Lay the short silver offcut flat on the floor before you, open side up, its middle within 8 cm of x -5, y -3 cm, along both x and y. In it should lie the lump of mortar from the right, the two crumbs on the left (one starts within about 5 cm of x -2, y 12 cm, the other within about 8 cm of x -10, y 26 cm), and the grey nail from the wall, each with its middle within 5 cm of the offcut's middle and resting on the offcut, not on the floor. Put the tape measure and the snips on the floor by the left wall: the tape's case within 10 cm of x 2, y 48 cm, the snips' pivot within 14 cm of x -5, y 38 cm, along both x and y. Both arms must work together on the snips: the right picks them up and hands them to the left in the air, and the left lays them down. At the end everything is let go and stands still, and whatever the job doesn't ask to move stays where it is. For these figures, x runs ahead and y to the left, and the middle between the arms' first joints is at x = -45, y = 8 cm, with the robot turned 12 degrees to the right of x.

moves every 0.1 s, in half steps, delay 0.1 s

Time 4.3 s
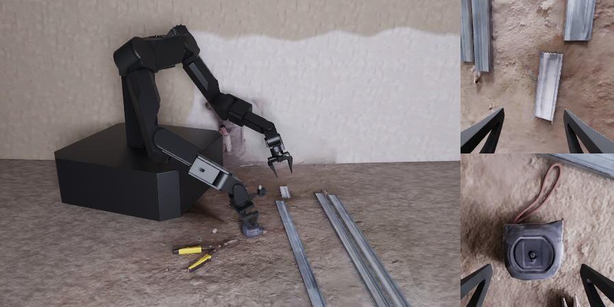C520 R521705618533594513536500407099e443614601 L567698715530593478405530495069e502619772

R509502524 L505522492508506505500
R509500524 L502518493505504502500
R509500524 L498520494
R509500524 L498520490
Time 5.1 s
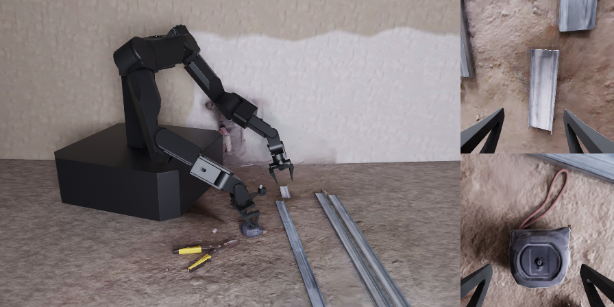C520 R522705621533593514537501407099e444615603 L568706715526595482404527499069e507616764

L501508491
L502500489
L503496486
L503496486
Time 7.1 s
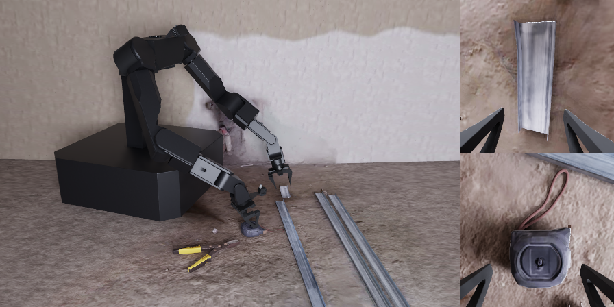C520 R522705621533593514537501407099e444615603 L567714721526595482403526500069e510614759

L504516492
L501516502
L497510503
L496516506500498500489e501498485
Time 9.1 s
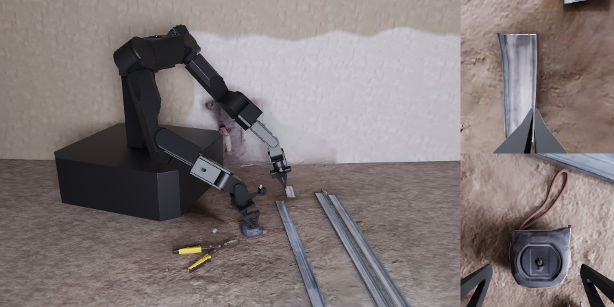C520 R522705621533593514537501407099e444615603 L569715718526594480404527501002e513612752

L500500500500500500499
L500500500500500500499
L500502504
hold
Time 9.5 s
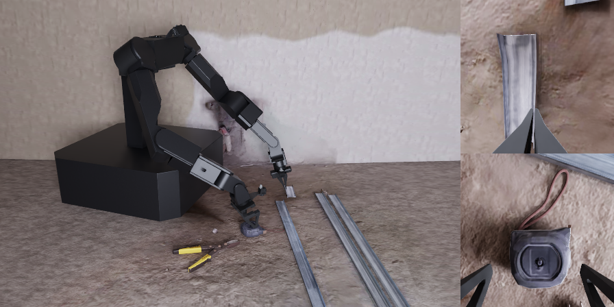C520 R522705621533593514537501407099e444615603 L570715718527594481404527501002e513611751

L501500508
L501500508
L501500504
hold
hold
L501500504
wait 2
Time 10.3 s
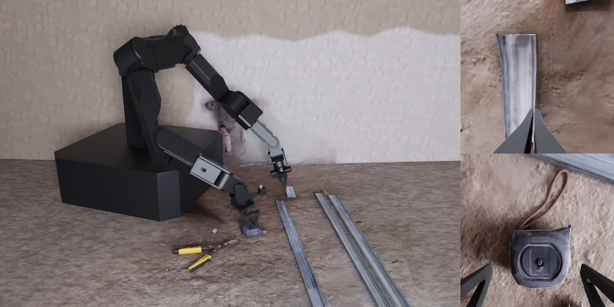C520 R522705621533593514537501407099e444615603 L570715718527595481404527501002e513611751

L501500504
L500500504
R502508499 L498492505
R506516498 L494482502
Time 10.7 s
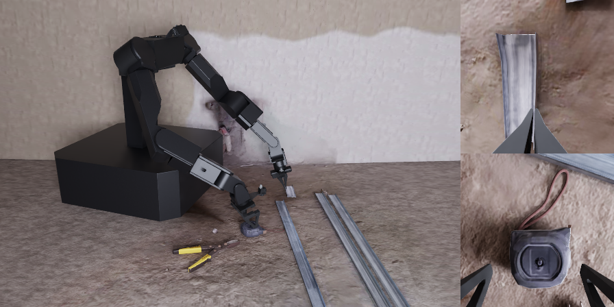C520 R522705621533593514537501407099e445615603 L569715719526595483404527501002e512612752

R506530493 L489466510
R509538488 L494444507494502496499
R505536485 L496434482491506493499
R499532485 L494432462491508493499
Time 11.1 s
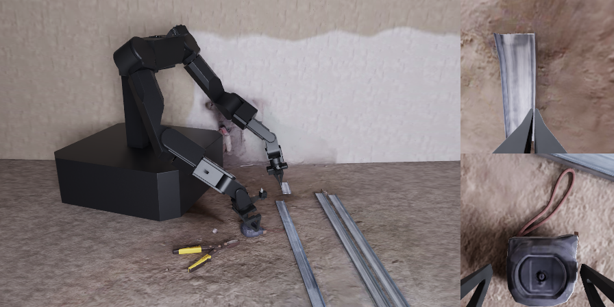C520 R524712622534593515538501407099e449615607 L564710724523596487403524501002e506617766

R497520486 L478446440490512495499
R500510487 L468462437492514496499
R503502490498502501460 L459474440495514498499
R504498494497500499460 L455478436493516498499
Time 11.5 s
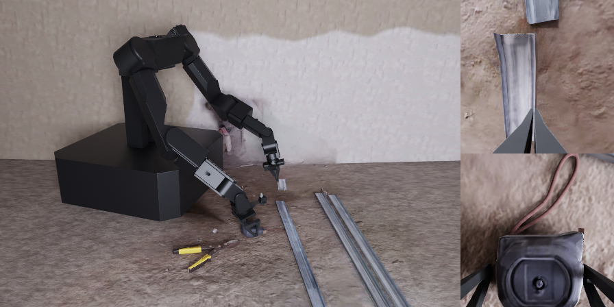C520 R523715621533593514537501407092e452616610 L559705717523596485403524507002e501620770

R505496496499500498460 L452478428491516499499
R504498499500500500460 L450480421494516500499
R503498497500500500460 L444482410492518501499
R506496498500500500460 L440486407492518501499
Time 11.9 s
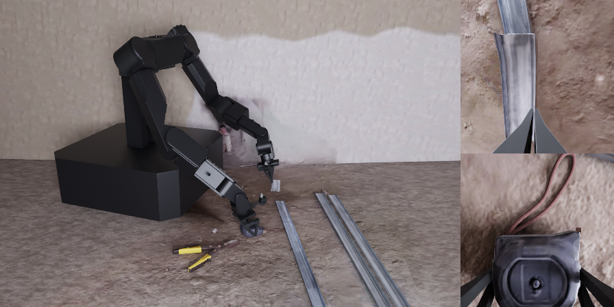C520 R523715621533593514537501407081e452616610 L550703707521596483404524516002e497623769

R504490499 L439492416494518502499
R506482498 L439496420492518503499
R503466497 L443496425494518500499
R503456497 L447496432494516500499
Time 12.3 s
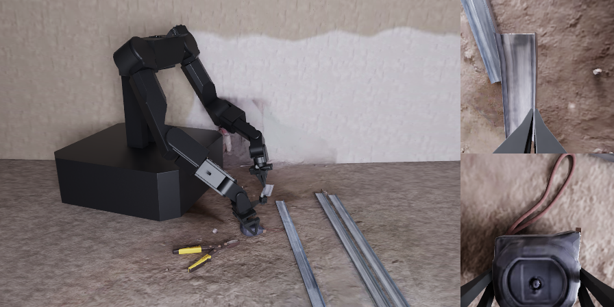C520 R523714622531594513538501408081e452615609 L541704697517596480405522523002e495626765

R498462488 L458494443496512500499
R491472488 L467492450496510500499
R489478493 L470492453496510500499
R492478495 L472492457496510500499
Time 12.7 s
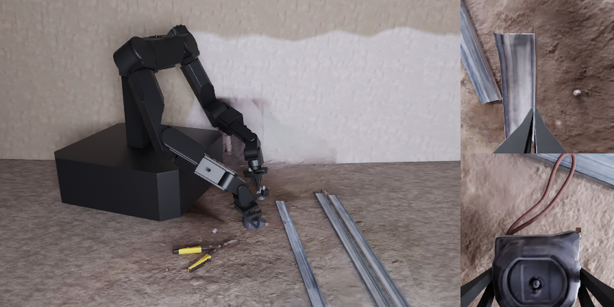C520 R524707622532594513539500408081e449614605 L534705690515596479406521528002e494627761

R494478489 L473492461496510500499
R493482488 L477492466496508500499
R491488486 L482492468496506500499
R490490489 L481490466496506500499
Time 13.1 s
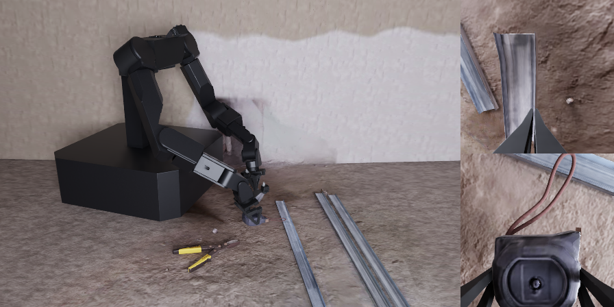C520 R525703623532594514540500408081e447614603 L531705687514597478407520531002e493628760

R490488489 L481492466497506499499
R491486486 L479492467497508499499
R493488486 L483492470496506500499
R493492486 L487492477496506500499
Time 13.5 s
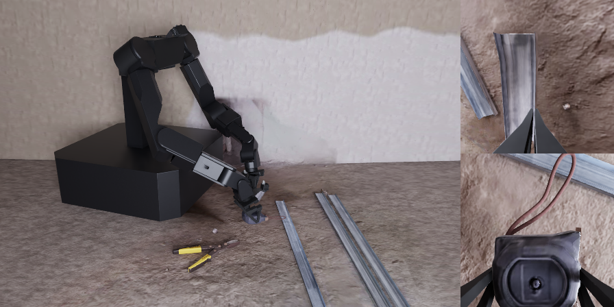C520 R524702623532594514540500408081e446614603 L529705685513597478408520533002e493628758

R491496486 L491492480
R491498486 L491492482
R490498484 L493492481
R490498484 L493492481
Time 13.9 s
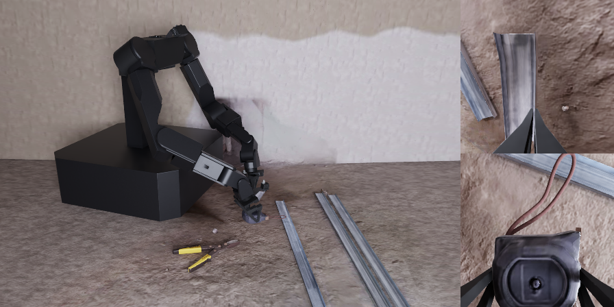C520 R524701623532594514539500408081e445614602 L529705685513597478408520533002e493628758

R493500488 L493492481
R498500494 L494492485
R501498502 L497496492
hold
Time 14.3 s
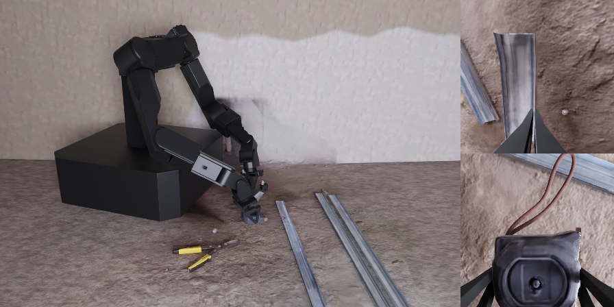C520 R523701621533594514538500407081e444613601 L528704682513596476408521534002e493628757

hold
hold
hold
R500494500504502500490 L508504499
R498488501511504500490 L518508498
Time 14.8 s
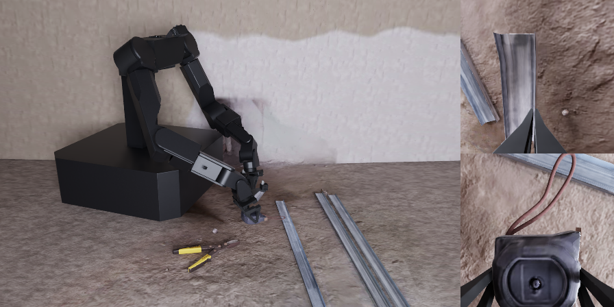C520 R523701622532593515537502407081e444613601 L528704682513596475409521535002e493628757

R500474500520506501490 L520520497
R499466498526508501490 L523528500
R503460497528510500490 L522528501
R501458497531510503490 L518530502
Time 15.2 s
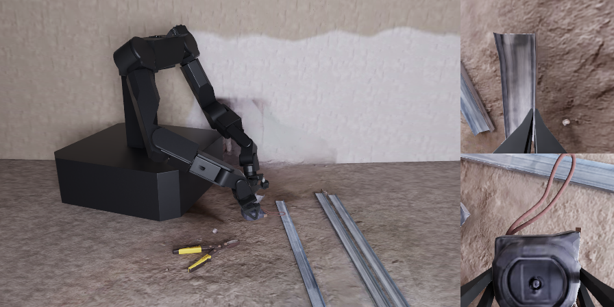C520 R523694623533589531531520407081e441613599 L528710681512596475409521535002e494628754

R500456500533510503490 L517524505
R501460497530510502490 L518516504
R497464492531510503490 L510508505
R495466493532512505490 L499504503
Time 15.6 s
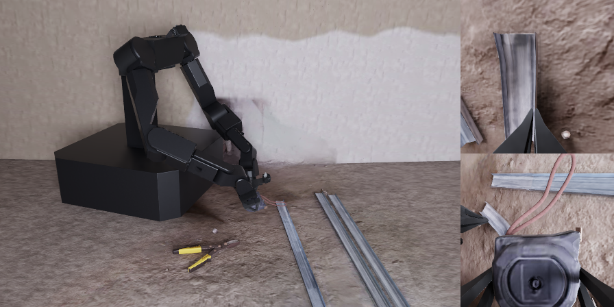C520 R524684626533579551526545414081e439612597 L527715682512596475409520535002e494627752

R497468491532514505490 L499500503501498497517
R493466492532512505490 L500502504502498499517
R495470493532512505490 L501492502500498500513
R496468495531512503490 L503482501
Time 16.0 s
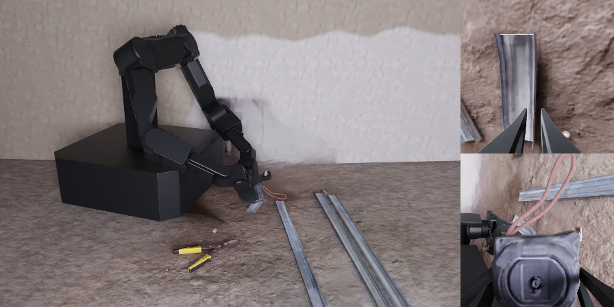C520 R524675626536565567518566427081e437613597 L527715682513596477409521535017e493628752

R497472497532512505490 L503462501
R496474500534510505490 L507450506
R500476500533510503490 L517440505488496502510
R501478504534512505490 L522438509482496504510
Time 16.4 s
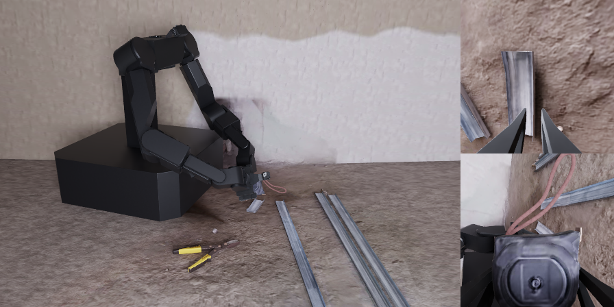C520 R523667625540548578511582444081e434614597 L524706678511596474409520536022e492629754

R502478510534512505490 L523438504477496506521
R502478516536510504490 L518440496469496509516
R504474522537508503490 L516440490468496512525
R506474523536508504490 L518442496468494512518
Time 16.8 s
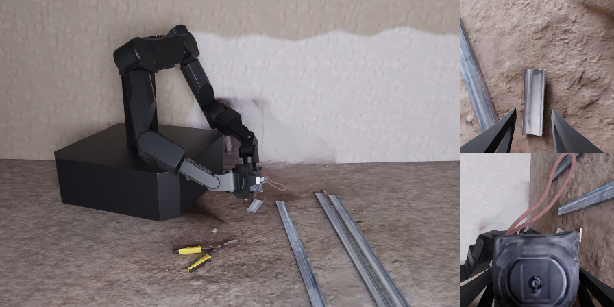C520 R523661624546529584504594465081e431616598 L524694673503589454408520533049e492628760

R506474521536510504490 L519442495468494512526
R505468524537508501490 L518444496469496514518
R507470530532504499490 L519444493467496514526
R510474533525504497490 L523444494468496512517
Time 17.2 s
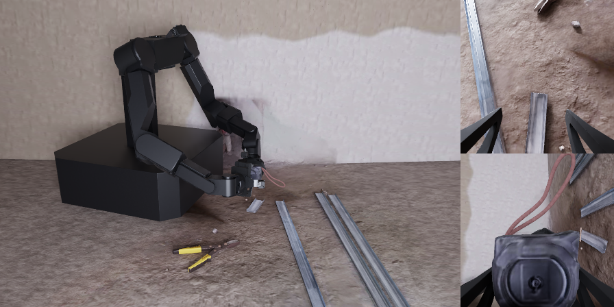C520 R523656625552511585499599488081e429619601 L523682667493574433405517528082e493628763

R509482535516502498490 L528446494468494512518
R507490536508500497490 L528450494468494512510
R509494537505498496490 L526460495468496512506
R511494541 L528464496468496512500
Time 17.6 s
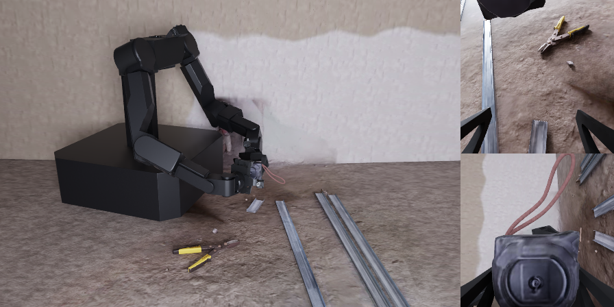C520 R523654628554505584499600494081e427621603 L522671661486552416404514525099e493627764

R511496541e504522528 L533472498473494512500
R507498542e502522529 L534470494471494513500
R509496541 L532466488469496514500
R508498540 L529468485471496513500
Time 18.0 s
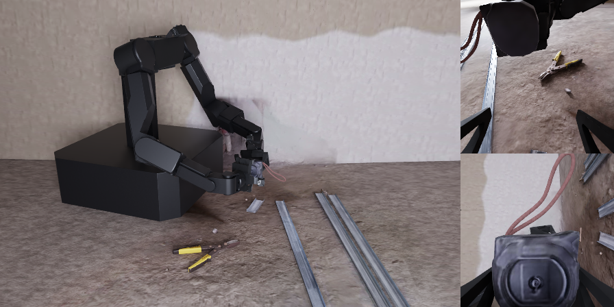C520 R524654632554504584499600496081e427623605 L523665658482529406403509521100e494627763

R509498537 L527468480471496513500
R507498538 L517472477473498512500
R506500538 L517482481481498507500
R505502537 L519486487487498505500
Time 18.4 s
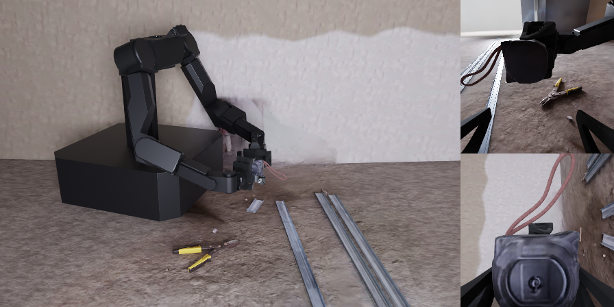C520 R525653634554504584500600496081e427624606 L524659655482506402402504519100e496626759

R504502535 L517484489489498504500
R504502535 L517484487489498504500
R504502535 L515482488489498504500
R504502533 L516488490494500500500
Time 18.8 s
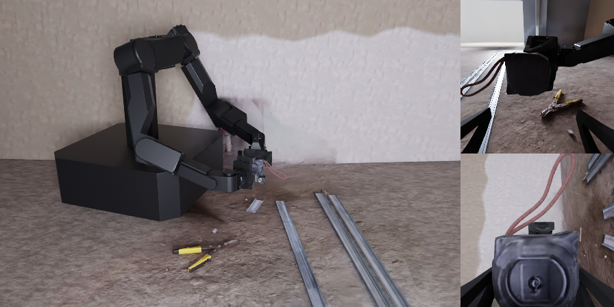C520 R525653635555503584500600496081e427624607 L525657653482496402402501518100e497625757

R504502533 L516488492492500501500
R504504533 L518486491490498502500
R504502533 L516490492
R503502531 L513494495
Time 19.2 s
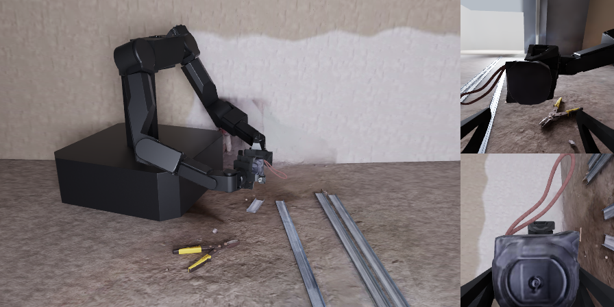C520 R526653636555503584500600496081e427624607 L525655652482490402402500518100e498625755

R502502529 L515494499
R502502529 L515494499
R502502529 L515494499
R500502523 L515494499
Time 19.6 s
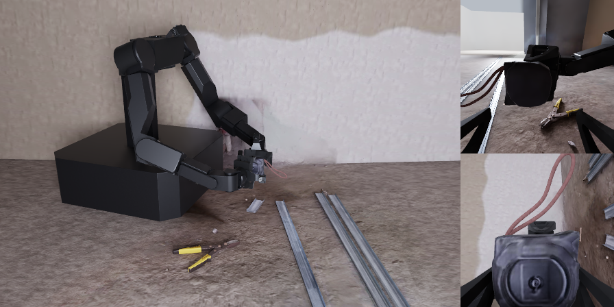C520 R526653638554503584500600496081e427625608 L525655651482490402402500518100e498625754

R500502511 L513496500
L508498499
hold
hold
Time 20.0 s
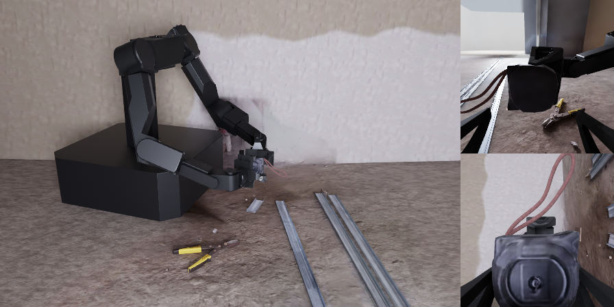C520 R526653640553503585501600497081e428625609 L527655651482490402402501518100e499624754

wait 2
L500498494
L499498485
L497496469
L493494458
L493494470
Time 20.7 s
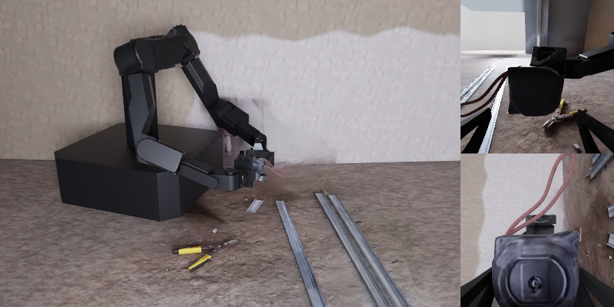C520 R526653640553503585501600496081e428625609 L527654646483490402402501517100e499624751

L495498476
L499504479
L495500476
L493496475
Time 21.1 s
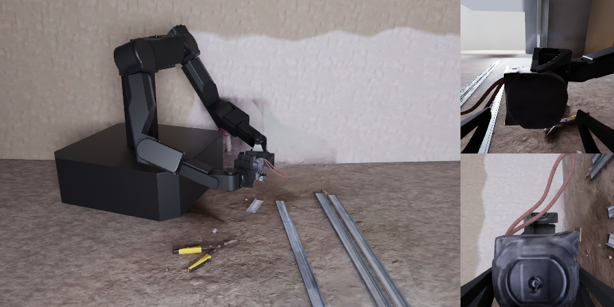C520 R526653640553503585501600496081e428625609 L526653642483490402402501517100e500623747

L496500482
L497502486
L496502484
L494500485
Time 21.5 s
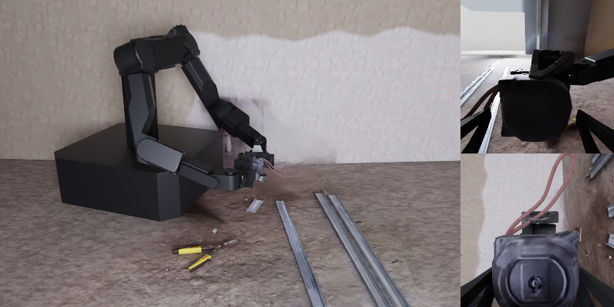C520 R526653640553503585500600496081e428625609 L526654639483491402402501517100e500623744

L495498487
L497498492
L499500496500500500460
L499500498500500500460
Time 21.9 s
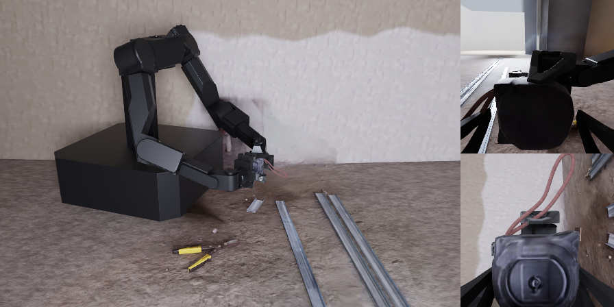C520 R526653640553503585500600496081e428625609 L525653637483490402402501517086e500623742

L497500497500500500460
L499498496500500500460
L497500499500500500460
L499498498500500500460
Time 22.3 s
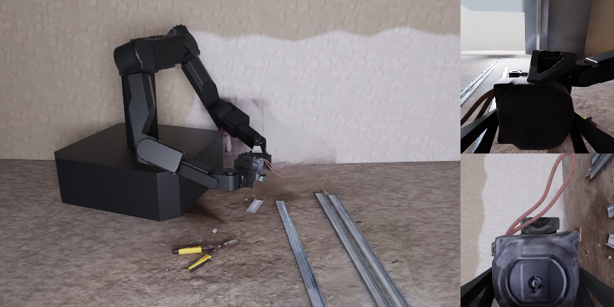C520 R526653640553503585500600496081e428625609 L525653637483490402402501517079e500623742

hold
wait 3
R501498502500500500519
R500498500500500500519
R500498500500500500517
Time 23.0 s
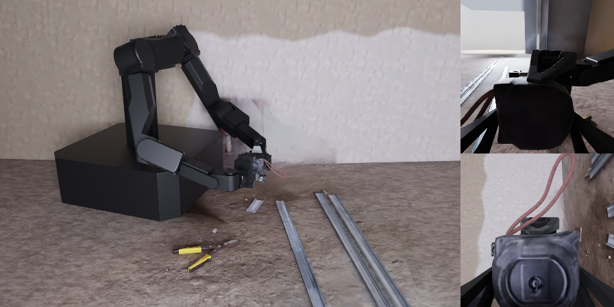C520 R526653640553503585500600496096e428625609 L525655637483492402402501517079e500623742

hold
R498500488 L501496508
R494500479 L502498516
R492502456 L506500534
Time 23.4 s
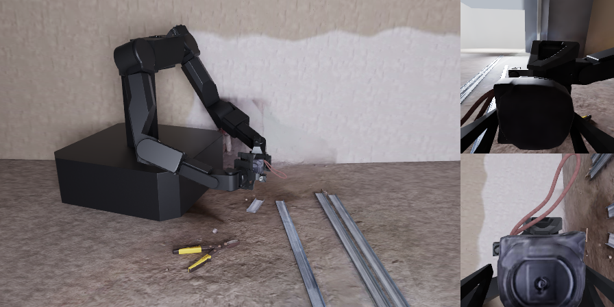C520 R525653640552503585501600496098e428625608 L525654637482491402402501518079e499623743

R489502436 L510504552503500501490
R491506424493504505500 L522520577510492505490
R492506420489506504500 L534524592514486508490
R495502440492506503500 L525512568508490505490
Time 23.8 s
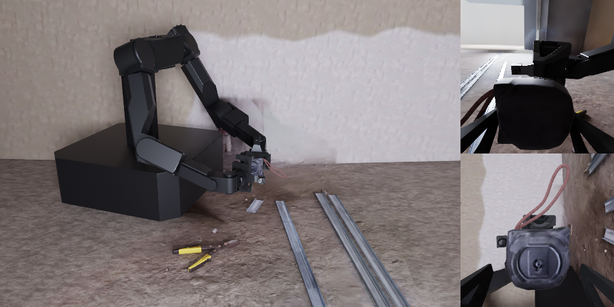C520 R523654633550505587500600495098e428624606 L526656646484497401401497516079e498625749

R494506462491504505500 L527508561510488505490
R492512471488502507500 L529510566516484509490
R489510470485500506500 L529508573514484508490
R487510475485500506495 L532522586518482508490
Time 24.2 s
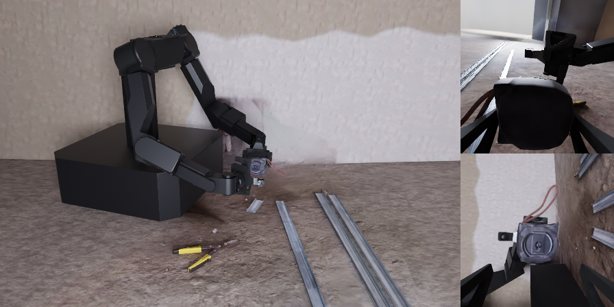C520 R522656630550511586497599489098e427622604 L529659656492507401401490508079e493628759

R486512484485498506495 L532522586521482511490
R484512487487498505500 L528510575516484509490
R483514483486498507500 L530512576515484507490
R479518484484496508500 L532514582518482508490
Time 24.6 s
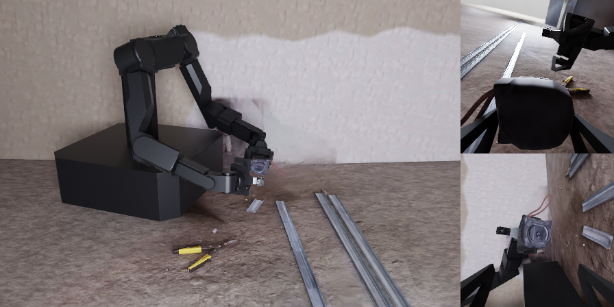C520 R521658630549519585495598481093e426621602 L533664668500521402402481496079e487630768

R479516484486498507500 L530516581518482508490
R481518483488498507495 L528516581518484508490
R477520485486498507495e488480473 L528516581521484510490
R477522485486498509500e488478473 L528512577520484508490
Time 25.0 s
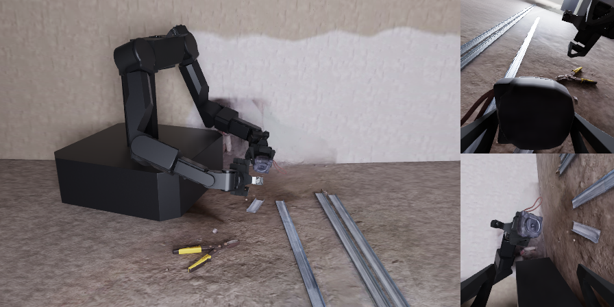C520 R519660629547528584492596473089e425619600 L538668680508536407405475482079e482631775

R475518484484496508500 L530514581520484508490
R483514483485498506500 L528516583521482510490
R483512487487496505500 L527512580517484506490
R483514483486498507494 L526514582517484506490
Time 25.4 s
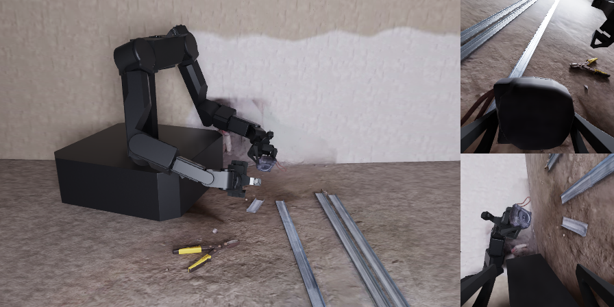C520 R516663629543536583490593465089e424617597 L542672692515549414410472468079e479630780

R480516482484498508494 L527516584521484510490
R481512483487498505500 L525514578520486508490
R481514483488498507500 L525514580520484508490
R479520484484498508500 L524518583523482511490
